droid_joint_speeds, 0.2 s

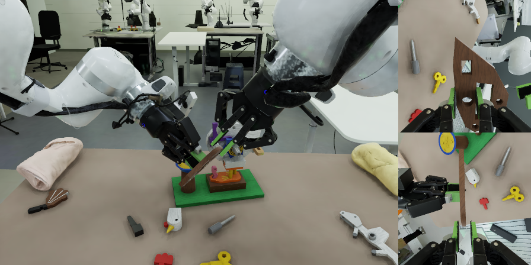R joints 7 -30 28 -135 45 128 44, 358 -24 280, 18 53 -83, -43 -72 -55, 20. L joints -24 6 3 -115 -57 99 39, 410 20 200, -42 -72 -54, -40 -39 83, 32. Camera -112 2 541, 89 4 -45, 4 -100 0

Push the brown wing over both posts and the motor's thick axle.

[0.02, 0.15, 0.12, -0.03, 0.03, 0.21, 0.00, 0.78, 0.00, -0.01, 0.00, -0.01, 0.00, 0.00, 0.00, 1.00]
